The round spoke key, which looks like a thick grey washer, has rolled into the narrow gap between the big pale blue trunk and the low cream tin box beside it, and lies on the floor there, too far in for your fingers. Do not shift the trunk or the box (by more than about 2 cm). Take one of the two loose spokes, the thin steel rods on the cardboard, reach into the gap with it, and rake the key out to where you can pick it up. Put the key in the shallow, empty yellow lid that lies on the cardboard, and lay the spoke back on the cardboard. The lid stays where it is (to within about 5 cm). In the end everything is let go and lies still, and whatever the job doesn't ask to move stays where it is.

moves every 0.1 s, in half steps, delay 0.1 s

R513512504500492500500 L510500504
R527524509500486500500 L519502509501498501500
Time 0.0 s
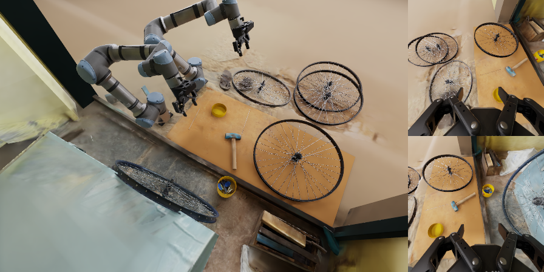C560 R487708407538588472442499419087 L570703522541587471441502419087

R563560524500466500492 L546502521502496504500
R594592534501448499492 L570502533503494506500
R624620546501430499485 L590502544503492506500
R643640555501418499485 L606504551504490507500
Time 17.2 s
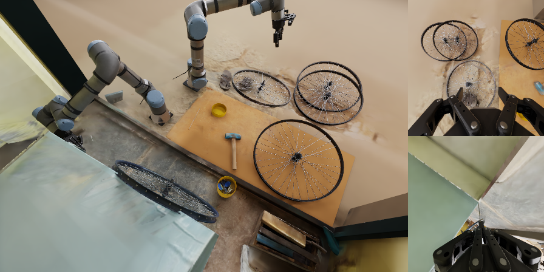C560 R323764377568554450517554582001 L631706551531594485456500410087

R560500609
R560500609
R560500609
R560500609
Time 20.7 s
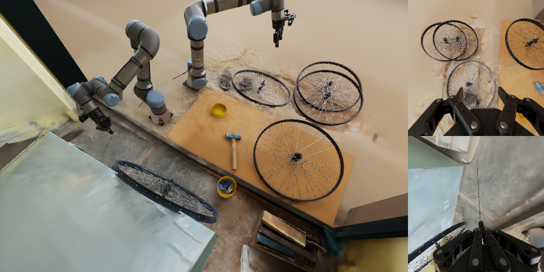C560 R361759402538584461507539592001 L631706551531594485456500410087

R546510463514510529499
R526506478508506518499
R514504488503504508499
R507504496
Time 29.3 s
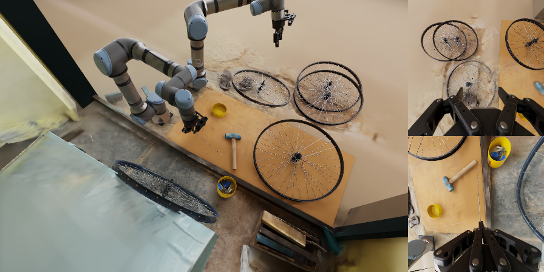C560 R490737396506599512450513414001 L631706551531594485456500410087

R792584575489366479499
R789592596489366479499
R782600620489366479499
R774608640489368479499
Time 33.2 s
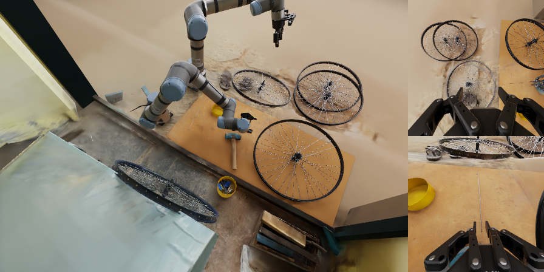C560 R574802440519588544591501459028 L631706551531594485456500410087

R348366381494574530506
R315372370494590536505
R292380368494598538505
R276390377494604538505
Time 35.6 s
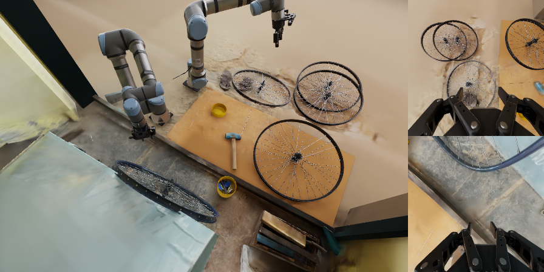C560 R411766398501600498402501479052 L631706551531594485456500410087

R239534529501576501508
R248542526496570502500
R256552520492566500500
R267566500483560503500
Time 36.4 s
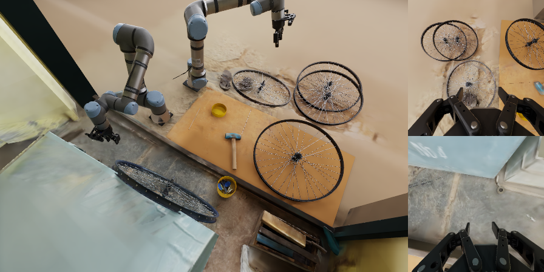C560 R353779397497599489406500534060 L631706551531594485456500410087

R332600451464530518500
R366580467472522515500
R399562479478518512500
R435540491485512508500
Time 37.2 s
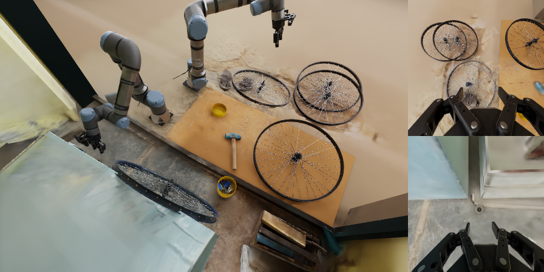C560 R326794390484595471413500549060 L631706551531594485456500410087

hold
hold
hold
hold
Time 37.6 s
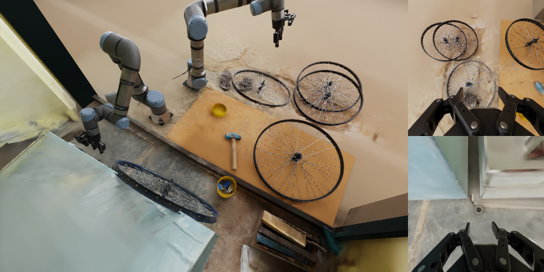C560 R326794390484594471413500549060 L631706551531594485456500410087

hold
R500506494
R497512489497500503500
R489530473492500506500
R482544458486500509500
R474558446482500510500
R471568437478500512500
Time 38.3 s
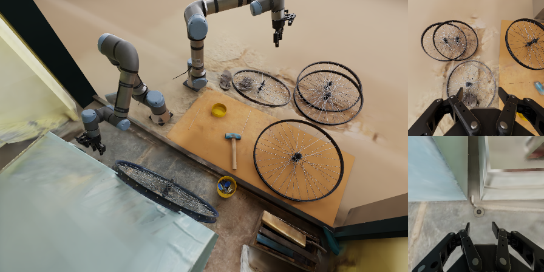C560 R324798386482593468413500549060 L631706551531594485456500410087

R474568443482500510500
R476564450483500509500
R483556462489500506495
R488548472493500504495
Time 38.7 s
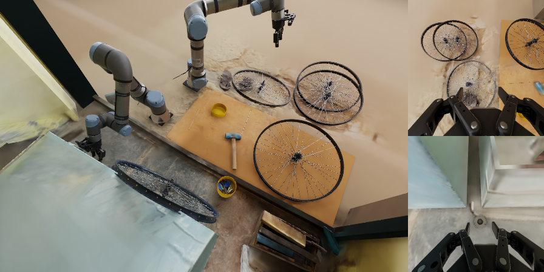C560 R321806380478589461413500549060 L631706551531594485456500410087

R492536482496500502494
R495526487
R497516492500500500460
R498508493500500500460
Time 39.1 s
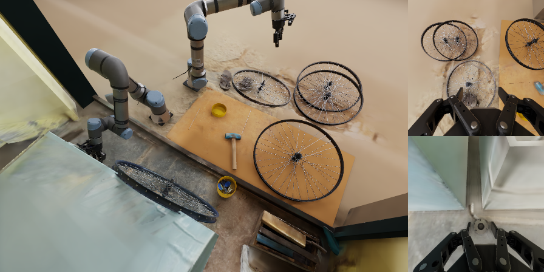C560 R320811378477588459413500549055 L631706551531594485456500410087

R498504496500500500460
R498500496
R500500497500500500460
R500500497500500500465
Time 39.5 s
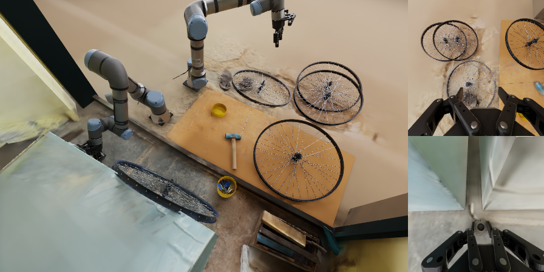C560 R320811378477589459413500549035 L631706551531594485456500410087

R500500497500500500465
R501500499500500500465
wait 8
R503488506
R505476510
R516446524
R526420533500498500490
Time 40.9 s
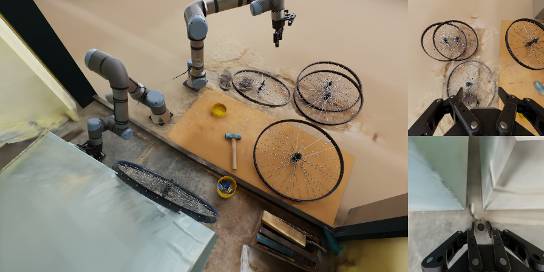C560 R320810378477589460413500549035 L631706551531594485456500410087

R573404522503480500490
R615394506506460500490
R669396489510434501490
R712400477513416501490
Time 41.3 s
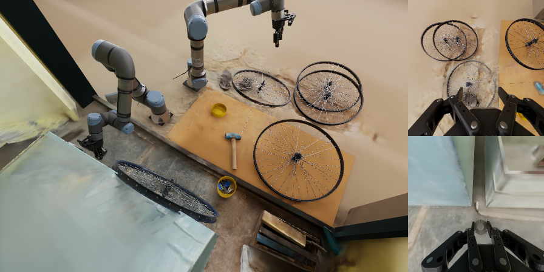C560 R328800381480589459409499542035 L631706551531594485456500410087

R739408483514402502490
R754414492516394501490
R756424511513390501490
R755432524511388500490
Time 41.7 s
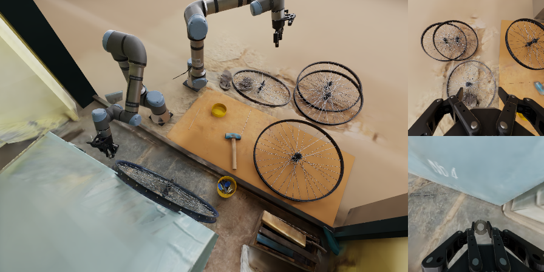C560 R355788378496591460400497505035 L631706551531594485456500410087

R751444534508390500490
R747452538508390500490
R742462538506392500490
R737470537504394498490
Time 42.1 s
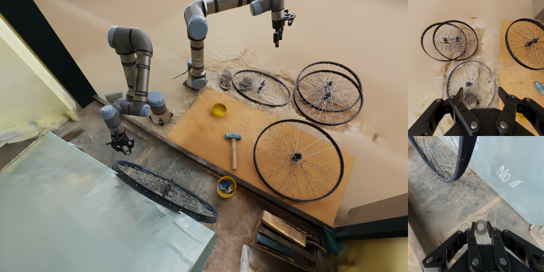C560 R385781381513593466408498460035 L631706551531594485456500410087

R737478534503398497490
R737484531501400496490
R741490530501402496490
R747496529501404496490
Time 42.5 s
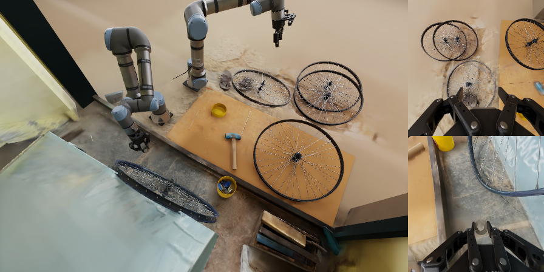C560 R414778385527593476434500425035 L631706551531594485456500410087

R757502533500404494490
R764506537500406494490
R770510554498408493490
R774514571498408493490
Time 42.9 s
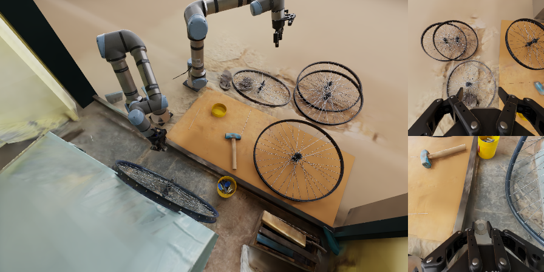C560 R445779389535593489468501405035 L631706551531594485456500410087

R772516597498410493490
R768520618498410493490
R758522647501410493490
R747524669501410493490
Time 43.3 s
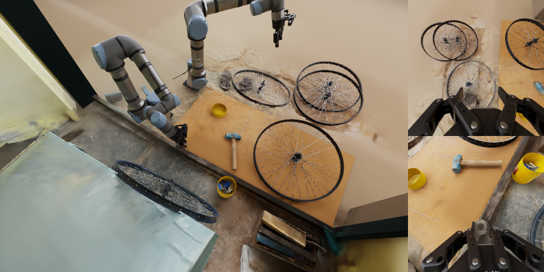C560 R477781399539592503506501400035 L631706551531594485456500410087

R732526697501410493490
R717526718501410493490
R697528743503410494490
R678530761504410493490
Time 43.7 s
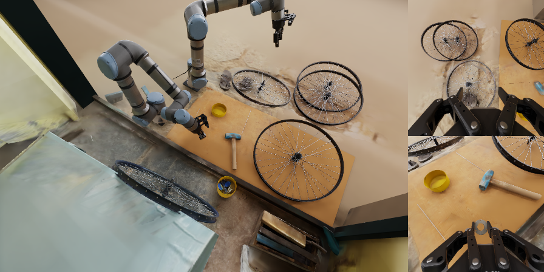C560 R506784421538591519542501409035 L631706551531594485456500410087

R653532781504410493490
R631534796504408493490
R599534788504414493490
R573532775504420496490
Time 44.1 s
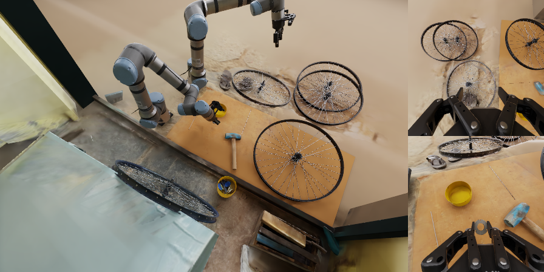C560 R526788453530589533573501432035 L631706551531594485456500410087

R546526725504438496490
R528520675503452497490
R515514616503470497490
R509508569501482499490
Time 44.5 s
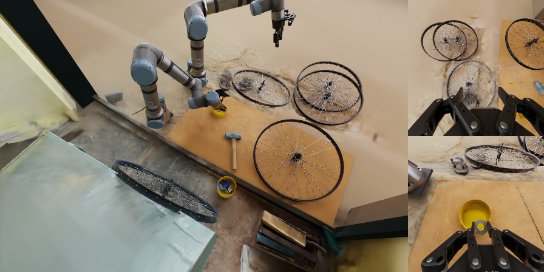C560 R532792484520588542590500456035 L631706551531594485456500410087

R505504538501490499490
R505500518
R503500508
R504498504
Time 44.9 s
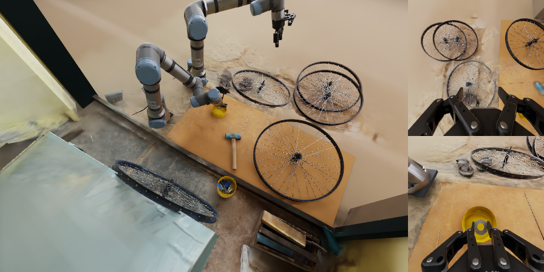C560 R533792488519588543592500460035 L631706551531594485456500410087

hold
hold
hold
hold
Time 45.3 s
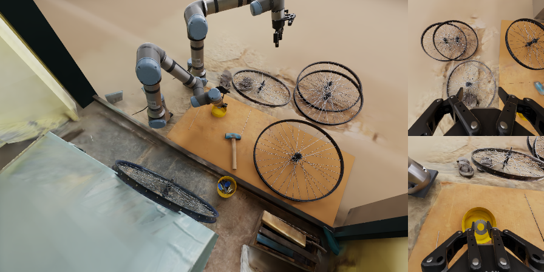C560 R533792488519588544592500460035 L631706551531594485456500410087

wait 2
R499508501
R500516503
R502536510
R501556517
R504574523
R505586527
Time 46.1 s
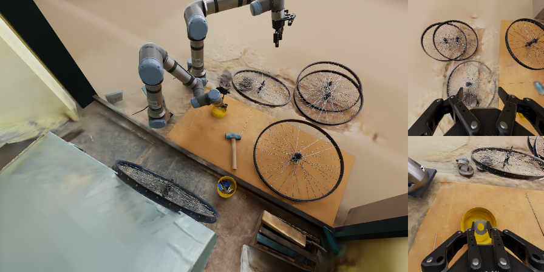C560 R534795489519588544592500460035 L631706551531594485456500410087

R505582524
R503572520
R500556514
R499542510
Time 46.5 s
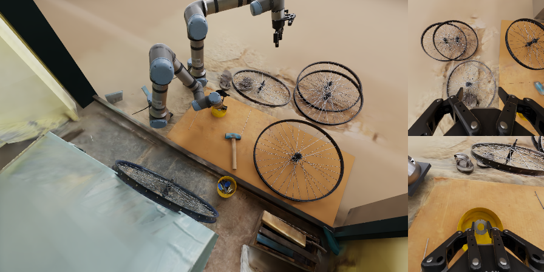C560 R535805492519588544592500460035 L631706551531594485456500410087

R499528507499500501514
R499516504499500501511
R499510501499500501511
R499504501500500500511
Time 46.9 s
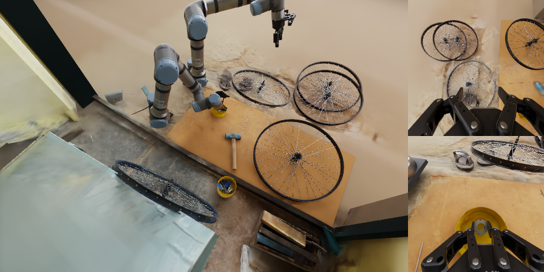C560 R535809493519588543592500460036 L631706551531594485456500410087

R500502500500500500508
hold
hold
hold
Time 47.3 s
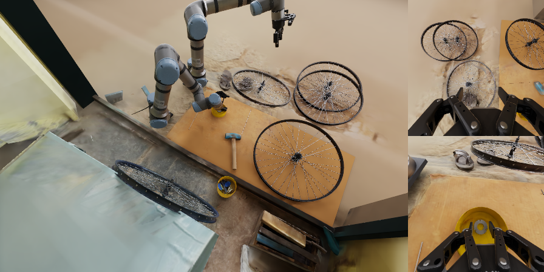C560 R535809493519588543592500460045 L631706551531594485456500410087

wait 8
R499490499
R497482494
R495456487
R492432482
R489398471500500500518
R486370465500500500518
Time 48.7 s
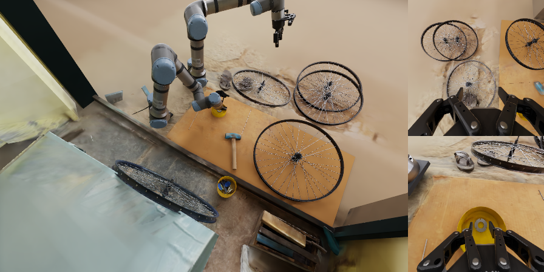C560 R534805492518588543592500460045 L631706551531594485456500410087

R485352458500500500536
R482340455500500500536
R483362459500500500529
R485386466500500497524
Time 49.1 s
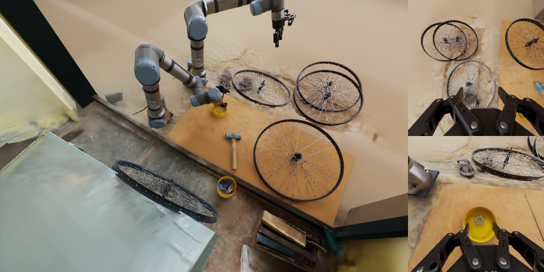C560 R532786487518588543592501460076 L631706551531594485456500410087

R488422478500500497511
R494452486500500497506
R497472492
R500486497
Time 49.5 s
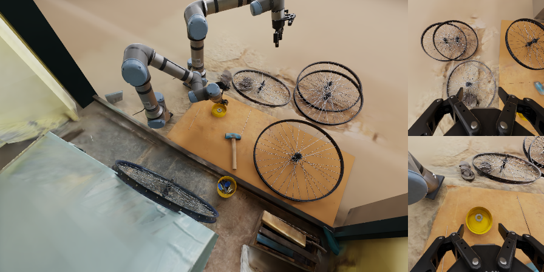C560 R531778484519588543592500460087 L631706551531594485456500410087

R501492499
R501494499
hold
hold
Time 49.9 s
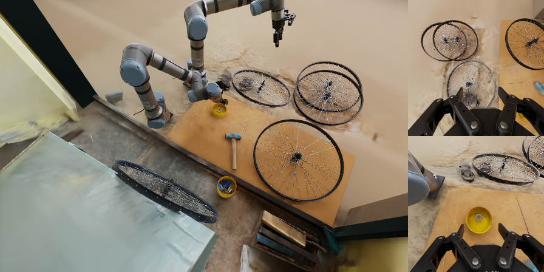C560 R531777484519588543592500460087 L631706551531594485456500410087

hold
hold
hold
hold
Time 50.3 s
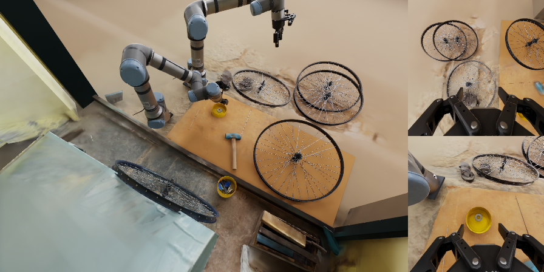C560 R531776484519588543592500460087 L631706551531594485456500410087

hold
hold
hold
hold
